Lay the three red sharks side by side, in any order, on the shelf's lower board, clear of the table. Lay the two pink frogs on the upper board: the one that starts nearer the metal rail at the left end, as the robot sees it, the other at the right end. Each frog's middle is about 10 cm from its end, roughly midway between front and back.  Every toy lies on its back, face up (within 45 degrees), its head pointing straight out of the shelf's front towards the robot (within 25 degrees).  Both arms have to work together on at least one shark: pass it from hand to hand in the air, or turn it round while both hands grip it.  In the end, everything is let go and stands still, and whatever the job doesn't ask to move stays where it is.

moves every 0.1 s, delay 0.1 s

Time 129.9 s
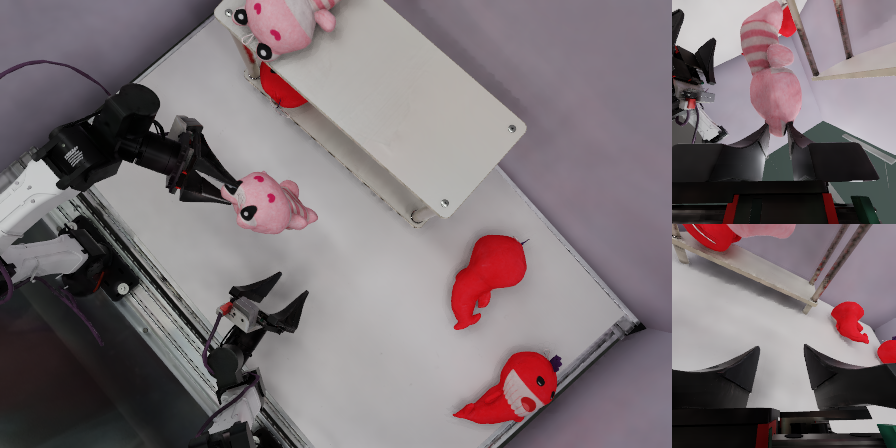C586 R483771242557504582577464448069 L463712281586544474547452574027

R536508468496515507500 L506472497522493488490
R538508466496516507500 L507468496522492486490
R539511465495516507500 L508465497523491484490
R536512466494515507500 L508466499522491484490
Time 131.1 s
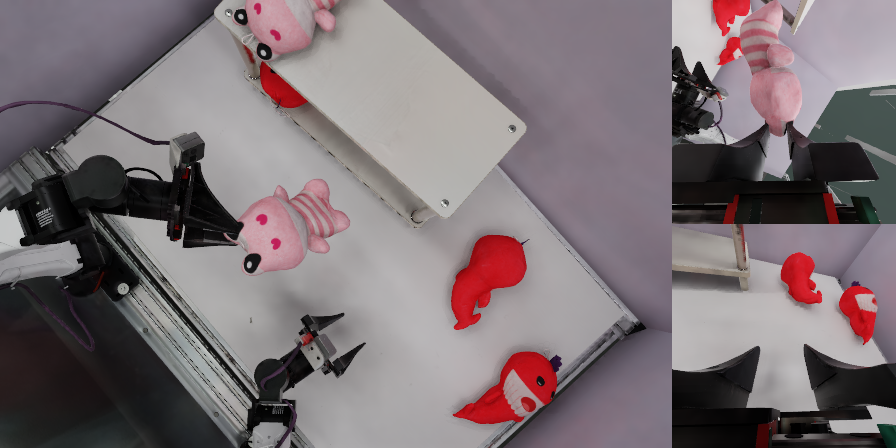C586 R514771219583519552556475421069 L470692265597523491524416548026

R528515464494513508500 L528457518513482474490
R529514462494514509500 L536462522511481473490
R529515462494514509500 L541465525510479472490
R525514466494513509500 L536466525509480473490
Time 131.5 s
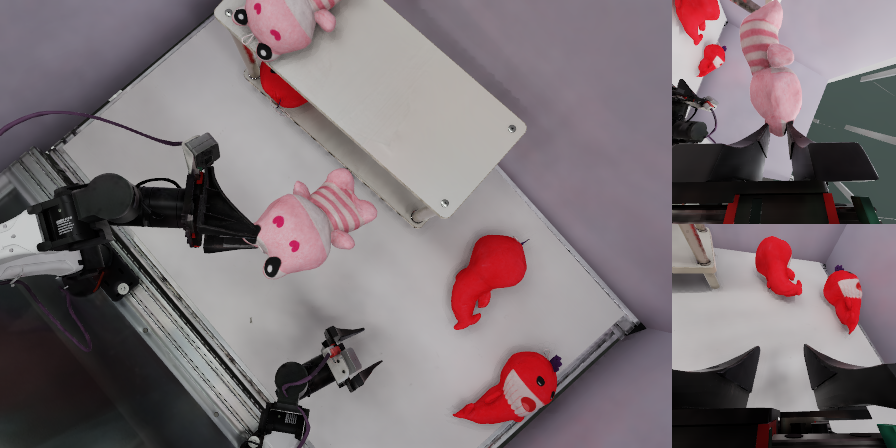C586 R524772209588525540545477414069 L480687265600509500508410542026

R526512466495513509500 L537467526508480471490
R524509469495513509500 L534465529508479470490
R524505472497512508500 L531463528507479469490
R526501473498513508500 L532467527507479469490
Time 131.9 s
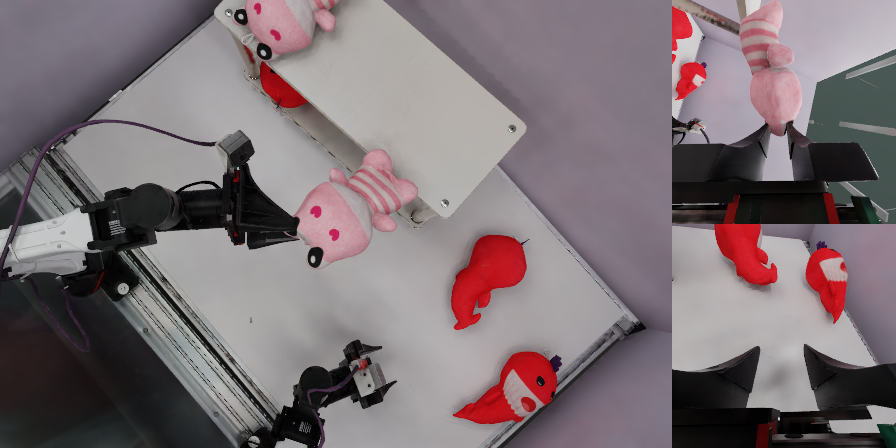C586 R533775199591533526535476409069 L495688268599496510492408538026

R526501473498513508500 L531468527506479468490
R525501473498513508500 L526465527506480468490
R527501471498514508500 L523467527505480467490
R528502469498514509500 L520470527505480467490
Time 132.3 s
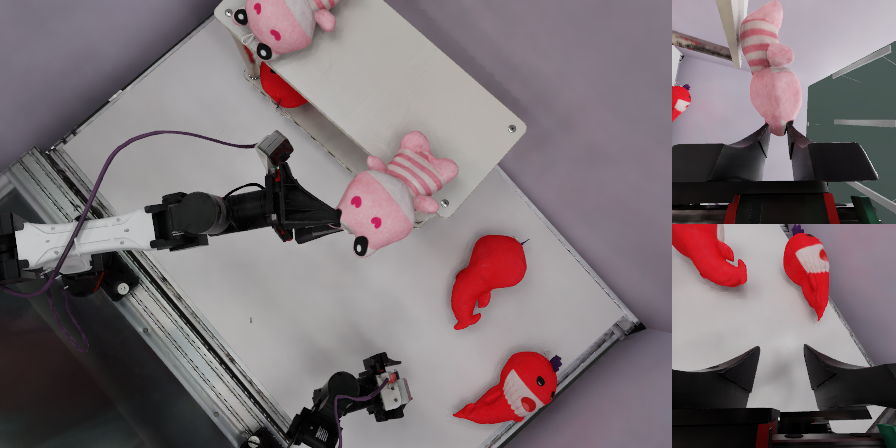C586 R542775192591538514524477406069 L509693272597482519477408532026

R524503473498513508500 L512469524504481469490
R525505472498513509500 L505474522504483471490
R526509472497512510500 L499479521503484474490
R519509478497509509500 L492475518502487477490
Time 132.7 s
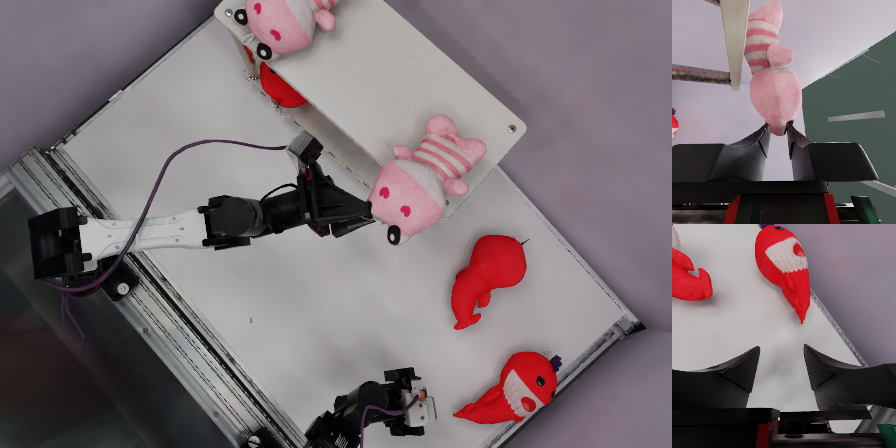C586 R551775184590544501513477403069 L519698275591468526462411526026

R519508479498509508500 L488480517501488480490
R517508484498507507500 L486485514500490483490
R514506487499506506500 L484484513500491484490
R515507487499506504500 L485491512500491486490
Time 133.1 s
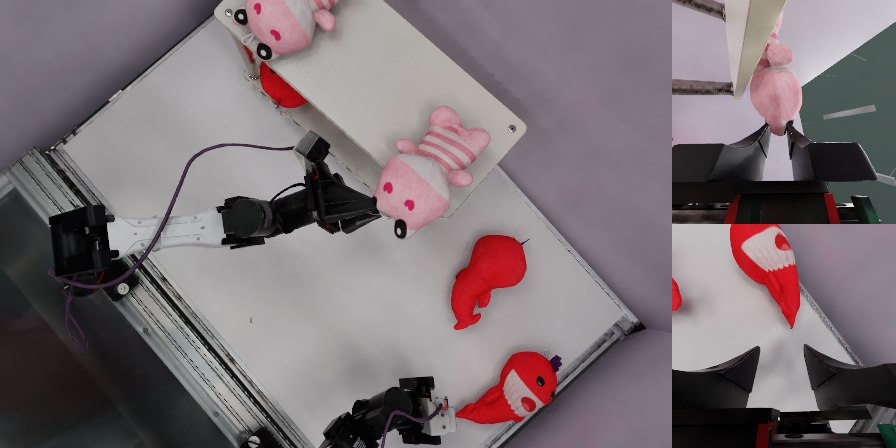C586 R557777179587548494506477403069 L520700277588462529455414524026

R512507491499504503500 L484495512500492488490
R512507493499503503500 L484498511500492489490
R512504495 L484497511499492490490
R512500498 L486498512499492491490
